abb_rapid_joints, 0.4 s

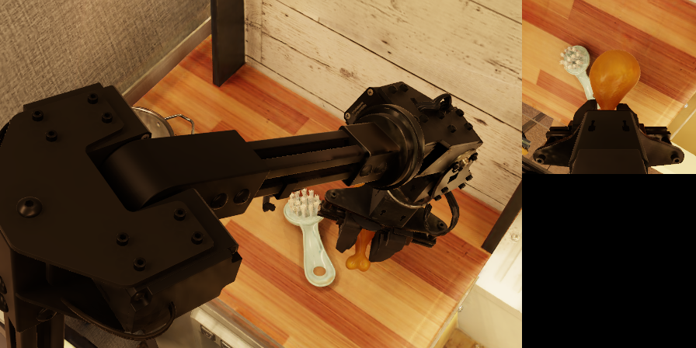R joints -17 14 18 11 65 -47, 290 -62 66, -9 18 -98, 43 -88 -20, 19. Camera 16 -163 611, 43 33 -84, 61 -79 0
MoveAbsJ [-16.6,14.3,18.1,11.0,65.2,-47.4], vmax, fine, tool0;
g_MoveTo 18.7;

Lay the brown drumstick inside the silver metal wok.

MoveAbsJ [-3.2,10.0,22.0,8.1,68.4,-30.2], vmax, fine, tool0;
g_MoveTo 0.3;
